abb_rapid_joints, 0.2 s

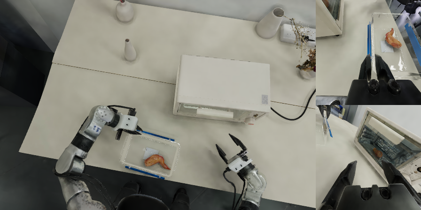R joints -21 -50 4 37 31 -43 55, 318 -221 79, 70 70 -13, 65 -55 52, 55. L joints -57 52 -34 20 -23 9 -80, 293 89 63, -8 -76 -64, -100 8 3, 7. Camera 157 -8 928, 28 6 -96, 20 -98 0
T_ROB_R: MoveAbsJ [-21.1,-49.8,3.5,36.8,31.1,-42.5,55.4], vmax, fine, tool0;
T_ROB_R: g_MoveTo 55.1;
T_ROB_L: MoveAbsJ [-57.1,51.9,-34.0,20.3,-22.6,8.8,-79.7], vmax, fine, tool0;
T_ROB_L: g_MoveTo 6.6;

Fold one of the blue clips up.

T_ROB_R: MoveAbsJ [-25.0,-49.0,5.1,42.2,26.6,-52.5,60.9], vmax, fine, tool0;
T_ROB_R: g_MoveTo 55.0;
T_ROB_L: MoveAbsJ [-60.6,48.7,-37.7,24.1,-22.8,5.7,-81.6], vmax, fine, tool0;
T_ROB_L: g_MoveTo 0.0;
